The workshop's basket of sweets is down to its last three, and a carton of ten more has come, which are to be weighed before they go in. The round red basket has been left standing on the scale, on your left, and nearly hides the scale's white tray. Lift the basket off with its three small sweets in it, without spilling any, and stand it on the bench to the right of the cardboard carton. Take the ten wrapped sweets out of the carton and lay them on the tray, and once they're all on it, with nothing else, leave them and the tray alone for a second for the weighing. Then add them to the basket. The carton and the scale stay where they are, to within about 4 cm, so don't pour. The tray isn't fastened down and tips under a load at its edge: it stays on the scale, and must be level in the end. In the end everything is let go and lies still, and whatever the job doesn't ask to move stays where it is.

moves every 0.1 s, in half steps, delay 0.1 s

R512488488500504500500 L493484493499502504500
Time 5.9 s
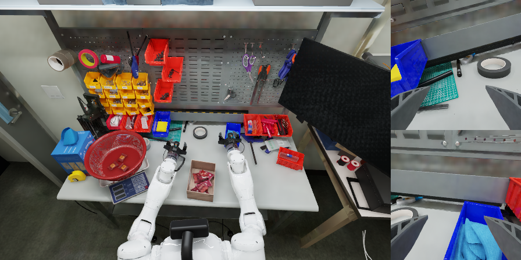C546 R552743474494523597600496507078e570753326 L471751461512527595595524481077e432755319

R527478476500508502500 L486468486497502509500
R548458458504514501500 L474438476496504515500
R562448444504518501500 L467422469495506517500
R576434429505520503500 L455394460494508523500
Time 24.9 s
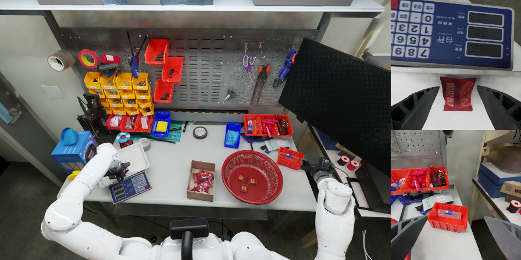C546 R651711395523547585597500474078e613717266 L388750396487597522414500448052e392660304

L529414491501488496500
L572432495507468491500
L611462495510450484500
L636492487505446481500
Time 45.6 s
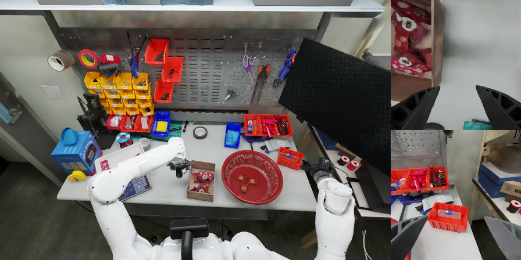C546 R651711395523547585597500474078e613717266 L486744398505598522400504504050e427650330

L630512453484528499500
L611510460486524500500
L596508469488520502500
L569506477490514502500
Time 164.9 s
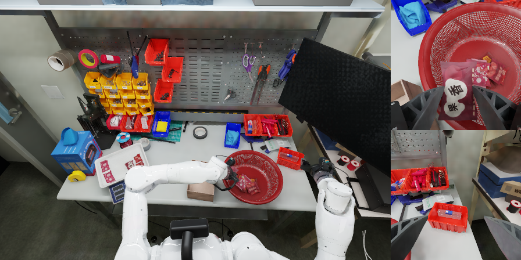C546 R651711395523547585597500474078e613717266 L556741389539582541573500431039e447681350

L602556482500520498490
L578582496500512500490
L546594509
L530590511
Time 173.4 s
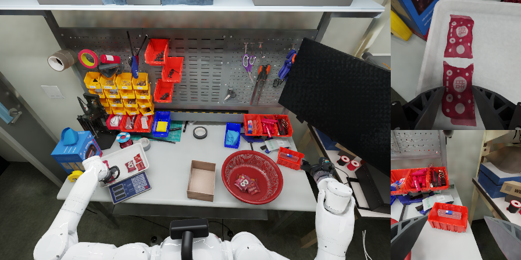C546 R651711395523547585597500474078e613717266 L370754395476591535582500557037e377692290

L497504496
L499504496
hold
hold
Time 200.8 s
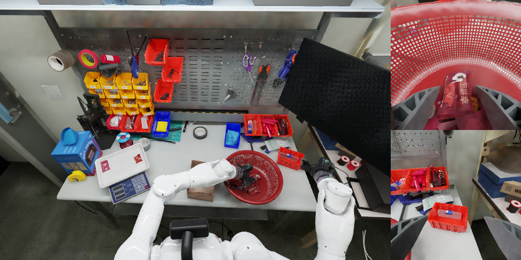C546 R651711395523547585597500474078e613717266 L589765401572564527535500406051e462701350

L471430494500498500500
L456414493500496502500
L426402495500488502500
L405402499499482504500e406474505
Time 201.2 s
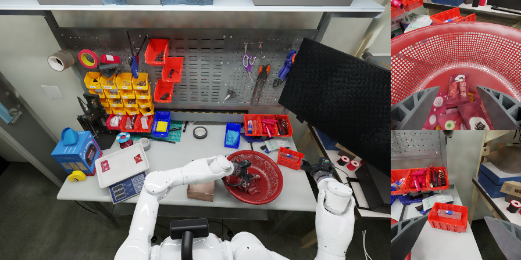C546 R651711395523547585597500474078e613717266 L579750400569565530540500408052e452695351

L379426505497474507500e398488498
L370446508497468505500
L358476512495464507500
L355490517495462507500
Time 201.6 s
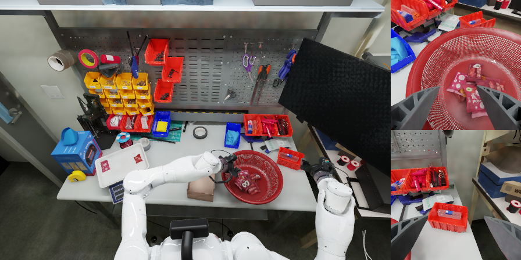C546 R651711395523547585597500474078e613717266 L553739403557570543560499420052e433692349

L353496519493462509500
L355496521493462507500
L356492523495462507500
L353496521493460507500
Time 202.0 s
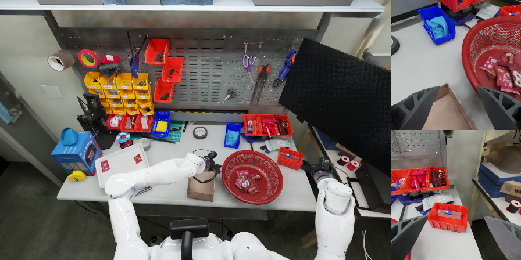C546 R651711395523547585597500474078e613717266 L523738407540575553580500440052e417689344

L353496521491460506500
L351498521491460506500
L350498524493460505500
L351498521490460504500
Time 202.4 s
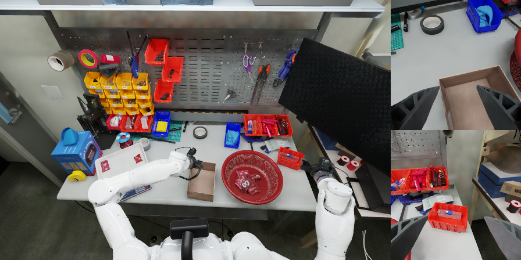C546 R651711395523547585597500474078e613717266 L493738411521580557594500466052e405686336

L351498521490458502500
L350498524490458502500
L350498524490458502500
L350498524490458502500
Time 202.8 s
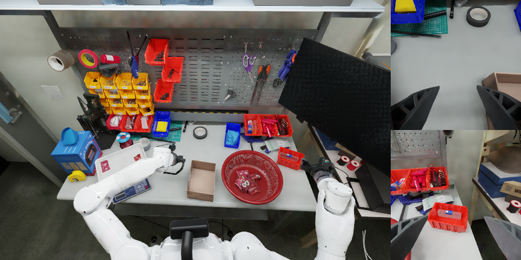C546 R651711395523547585597500474078e613717266 L463737415503584554600500494052e396685328

L350498522490458500500
L350500522490458500500
L351500521490458498500
L355500521490460498500
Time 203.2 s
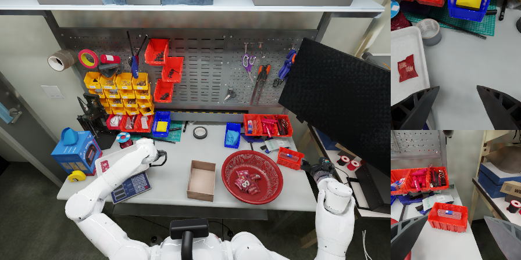C546 R651711395523547585597500474078e613717266 L433737420489588547597500523052e392684323

L373498518491466497500
L393500515491470497500e501480496
L423500510493478497500e504478497
L443498509496484501500
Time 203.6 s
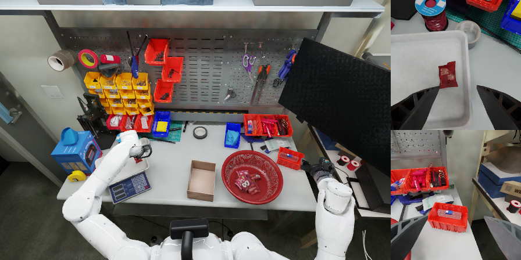C546 R651711395523547585597500474078e613717266 L411737422481590539590500543052e392682322

L476500504498494500500
L494502501
hold
hold
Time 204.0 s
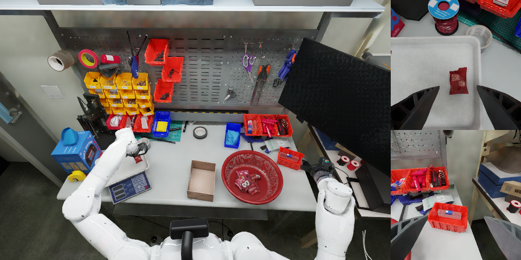C546 R651711395523547585597500474078e613717266 L408736423480591538589500546052e392681322

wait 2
L499516506504496501500
L496530511507494503500
L494554511507492505500
L492568515509490507500
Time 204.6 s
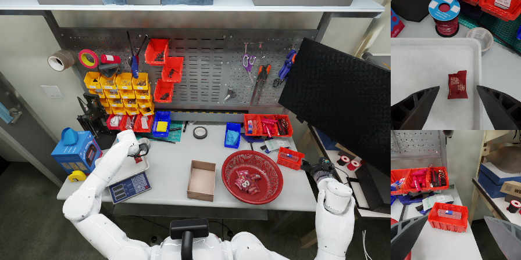C546 R651711395523547585597500474078e613717266 L407741426477588541587500549052e392683322

L497572507505494503500
L500568498
L495548497
L497536496
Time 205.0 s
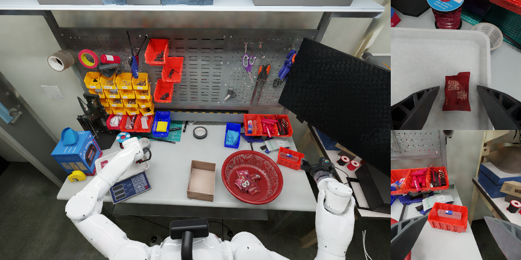C546 R651711395523547585597500474078e613717266 L407753427474587543586500552052e391686323

L498518498e500494498
L500510498e500492498
L499504496
L499504496
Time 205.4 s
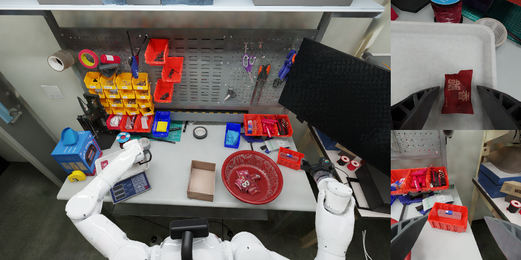C546 R651711395523547585597500474078e613717266 L407754427474587543586500552052e391686323

L500504498
L500504498
L500504498
L500504498
L500504498
L500504498500500500460
L500502498500500500460
L502502498500500500461
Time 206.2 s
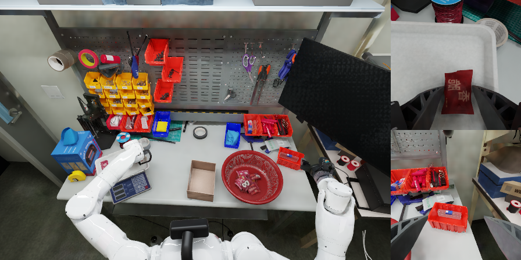C546 R651711395523547585597500474078e613717266 L406754427474587543585500552035e391686322

L504502499500500500466
L504502499500500500466
L502502500500502500466
hold
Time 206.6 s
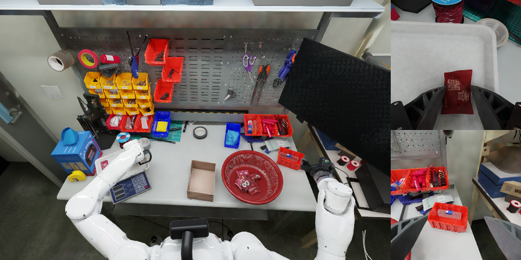C546 R651711395523547585597500474078e613717266 L406754427474586543585500552034e391686322

hold
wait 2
L504482497502500500490
L507462495504500501490
L519428493510502502490
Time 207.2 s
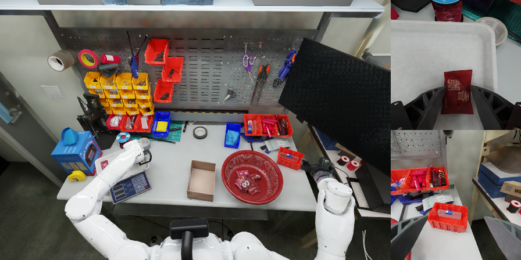C546 R651711395523547585597500474078e613717266 L407753426473586543586501552034e391685321

L535404492514506502490
L575412488516514499490
L609430485514520498490
L634462479510524496490
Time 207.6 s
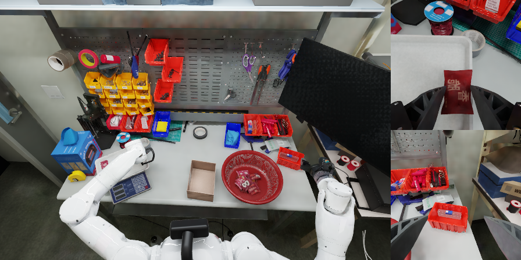C546 R651711395523547585597500474078e613717266 L420739422477583551589497545034e390682320

L643480482509526494490
L649494479507528495490
L649496479505528495490
L650496478505528495490
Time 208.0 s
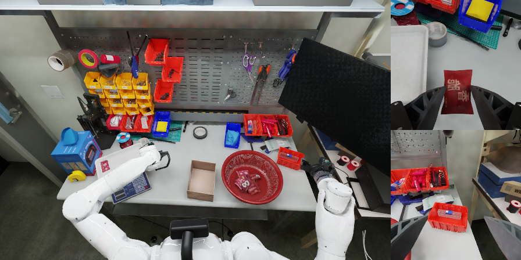C546 R651711395523547585597500474078e613717266 L449737418490581558596492528034e394680324

L649496479505528495490
L649496479505528495490
L649496479505526493490
L648496477505526493490
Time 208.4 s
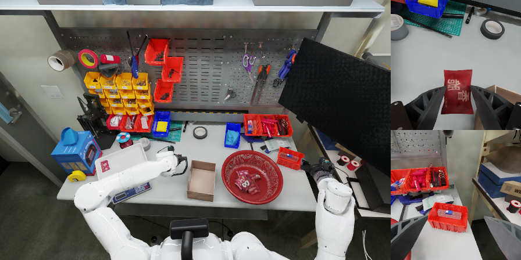C546 R651711395523547585597500474078e613717266 L478738413504580560599487510034e403679333

L648496477503528493490
L650496476503528493490
L649496479505526493490
L649496479505526493490
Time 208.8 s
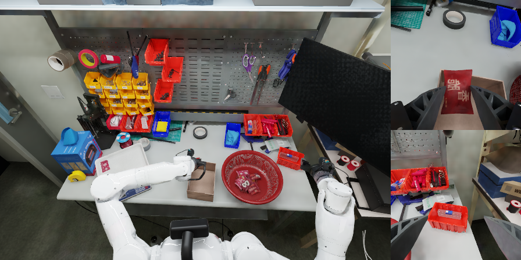C546 R651711395523547585597500474078e613717266 L508739408519578559598483491034e416679341

L647496479503526493490
L647494479503526493490e584526535
L649496479503526491490e588532531
L650500474499526492490
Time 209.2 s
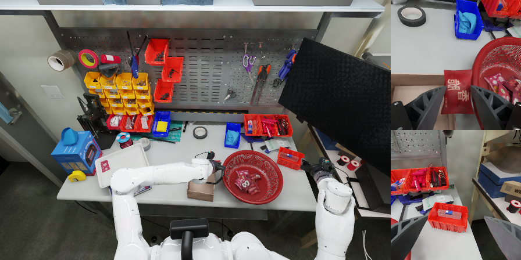C546 R651711395523547585597500474078e613717266 L537739403533576556594479472034e433681348

L646500477499526492490
L641510484501524492490
L634524489501520494490e594540506
L605556500501514496490e583554501
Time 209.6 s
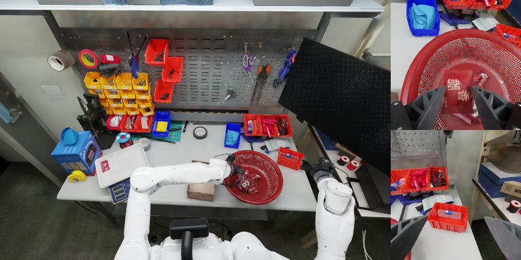C546 R651711395523547585597500474078e613717266 L565743400545575549587476456034e450687350

L586578507499510496490
L549590519
L530588522
L513566518
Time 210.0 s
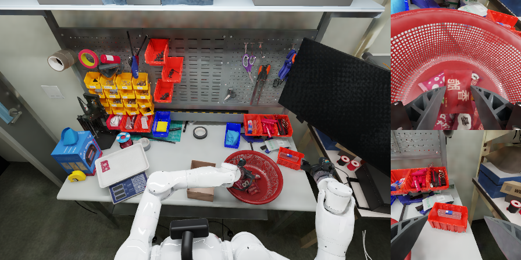C546 R651711395523547585597500474078e613717266 L578759402549574546584474452034e462696350

L506548509e510538496
L505520503e504526497
L504506499
L504494501
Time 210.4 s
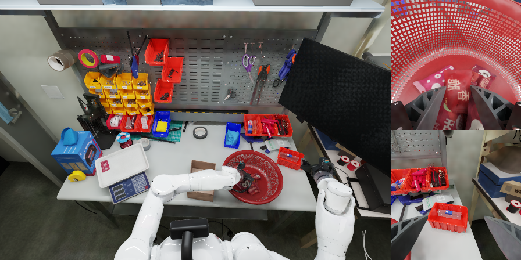C546 R651711395523547585597500474078e613717266 L578766403548574546584475453034e464701350

L503492504
L503492504
L503492504
L502494502
hold
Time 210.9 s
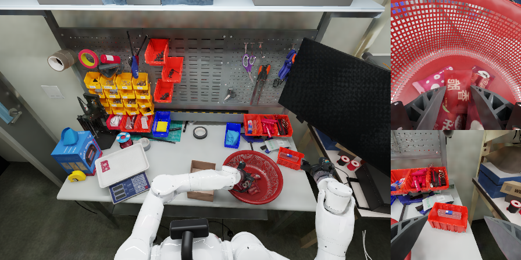C546 R651711395523547585597500474078e613717266 L578765403548574546584474453034e464701350

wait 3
L500500500500500500516
L500500500500500500516
L495480497500500500514
L489462492
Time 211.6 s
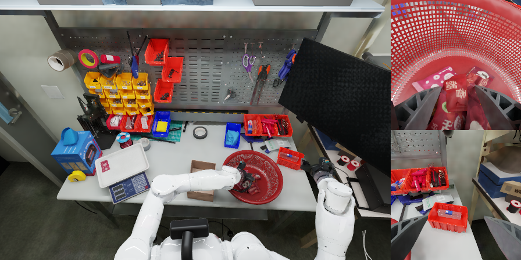C546 R651711395523547585597500474078e613717266 L578764403548574547585475453049e463700350

L476434488
L465418483500498500500
L435404486500494500500
L410404484498492502500e422474506
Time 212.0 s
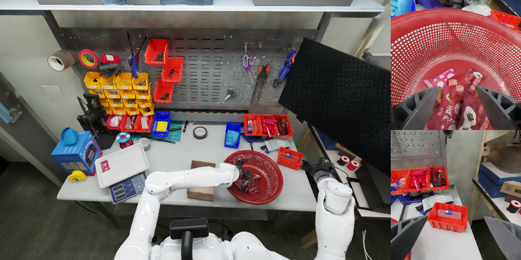C546 R651711395523547585597500474078e613717266 L570750399547575547586475455049e455695351

L382426496499486504500e407490502
L372452496498484502500
L361480504499482504500
L358492508499482504500
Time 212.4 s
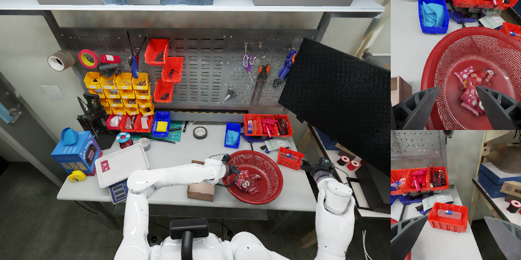C546 R651711395523547585597500474078e613717266 L544739399538577551591478465049e437692350

L356496508497482505500
L354498509495480507500
L356498508497480507500
L355496506497480505500
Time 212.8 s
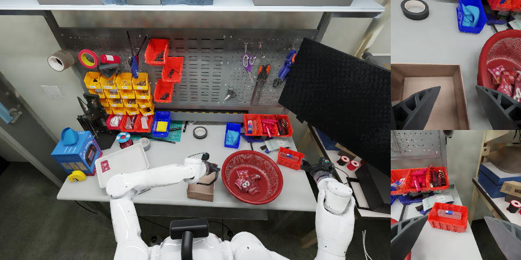C546 R651711395523547585597500474078e613717266 L516739401528580553596481478049e417691344

L353498507497480505500
L354496509497480505500e413482437
L355498506495480505500e420480431
L352498509495480507500
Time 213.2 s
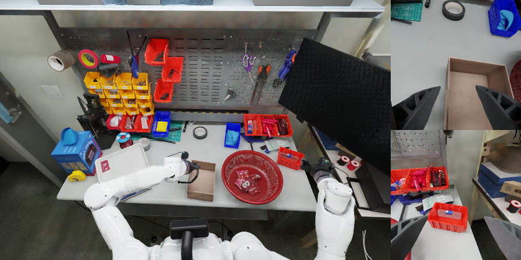C546 R651711395523547585597500474078e613717266 L487738402518582554598484492049e400690332

L352498509495480507500
L351500507495480505500
L353500507495480505500
L353498507495480505500
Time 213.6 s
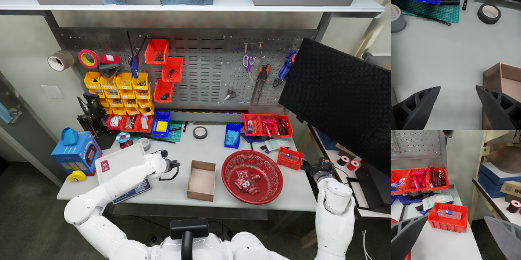C546 R651711395523547585597500474078e613717266 L457738404507585553599488505049e388689319

L354498509494478503500
L351498507494478503500
L351500507494478503500
L351500507494478503500
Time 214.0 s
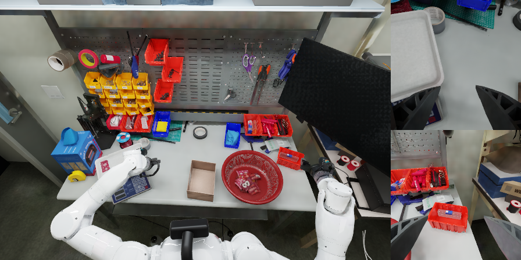C546 R651711395523547585597500474078e613717266 L428737406498587550598492519049e382690308

L351500507494478503500
L351500505494478503500
L351502505492478503500
L351502505492478503500e498488488
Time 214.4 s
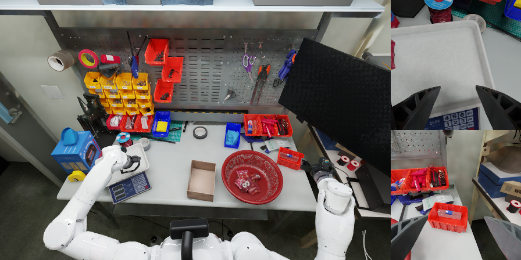C546 R651711395523547585597500474078e613717266 L399737407488588545594496533049e380690302

L355500506494478501500e499486496
L357498504494478501500
L379498505494482501500
L404502505494486501500
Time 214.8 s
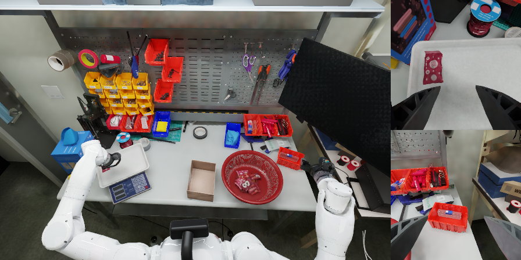C546 R651711395523547585597500474078e613717266 L371736409481590539589499545049e381687302

L434502504496490501500
L443496497496492503500
L465492497
L481494497
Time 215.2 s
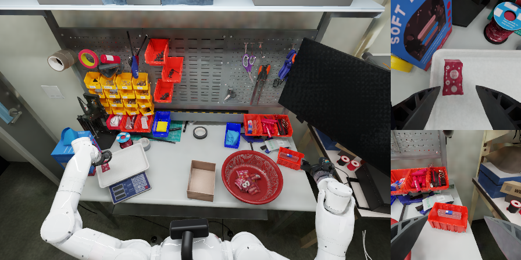C546 R651711395523547585597500474078e613717266 L361737409479591536587500550049e382680303

hold
hold
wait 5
L497514507
L492526513
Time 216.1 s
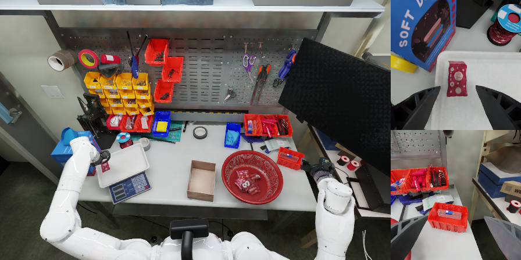C546 R651711395523547585597500474078e613717266 L360737410479591536587500550049e383679304

L485548523500502500500
L484560527
L488568516
L495564505
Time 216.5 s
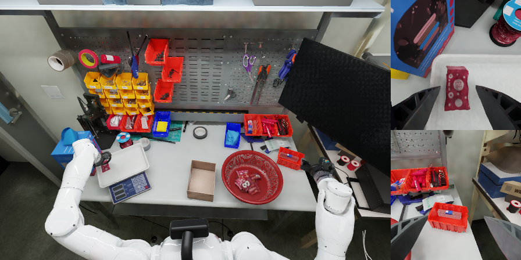C546 R651711395523547585597500474078e613717266 L358748414479591537587500549049e384681307

L498548500
L500536498e500496500
L500518498e502492500
L500506498
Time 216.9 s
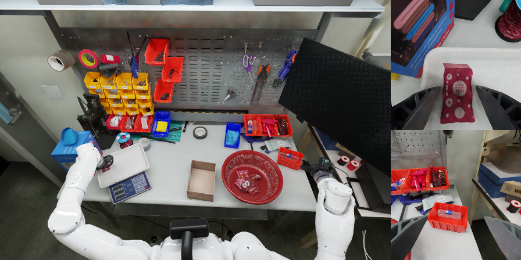C546 R651711395523547585597500474078e613717266 L358754415480590537587499549049e384682308

L499506496
L500504498
L500504498
L500504498
L500504498
L500504498
L500504498500500500460
L500502498500500500460
